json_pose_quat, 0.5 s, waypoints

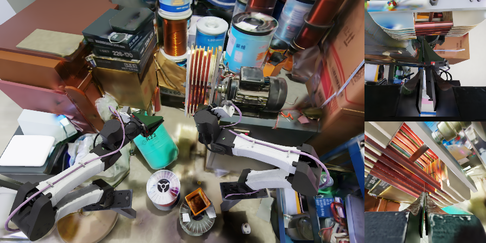R 299 -129 767, 98 -19 -11, -21 -67 -72, 1. L 239 51 769, 66 -75 -3, 8 3 100, 14. Camera -195 -12 1396, 55 -4 -83, -7 -100 0
{"right": {"position": [0.299, -0.129, 0.767], "rotation": [0.200, -0.655, 0.356, -0.636], "gripper": 0.001}, "left": {"position": [0.239, 0.051, 0.769], "rotation": [0.662, 0.659, 0.281, 0.221], "gripper": 0.014}}

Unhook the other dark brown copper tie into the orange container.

{"right": {"position": [0.301, -0.131, 0.774], "rotation": [0.435, -0.460, 0.584, -0.509], "gripper": 0.000}, "left": {"rotation": [0.661, 0.660, 0.282, 0.221]}}
